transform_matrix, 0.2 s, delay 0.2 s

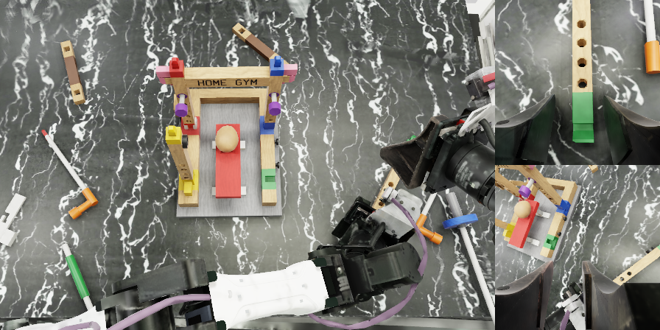R 300 -238 247, 73 50 -47, 38 -86 -33, 31. L 244 -258 19, 76 -40 -51, -47 -88 -1, 49. Camera 61 -27 803, 34 0 -94, 4 -100 2
right matrix: 0.573 0.381 0.725 0.300 -0.063 -0.862 0.503 -0.238 0.817 -0.333 -0.471 0.247; gripper: 0.031
left matrix: 0.449 -0.471 0.759 0.244 -0.246 -0.882 -0.402 -0.258 0.859 -0.007 -0.512 0.019; gripper: 0.049

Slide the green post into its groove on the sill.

right matrix: 0.574 0.380 0.725 0.300 -0.063 -0.862 0.502 -0.238 0.817 -0.334 -0.471 0.247; gripper: 0.030
left matrix: 0.442 -0.474 0.761 0.249 -0.237 -0.880 -0.411 -0.263 0.865 0.001 -0.501 0.021; gripper: 0.050
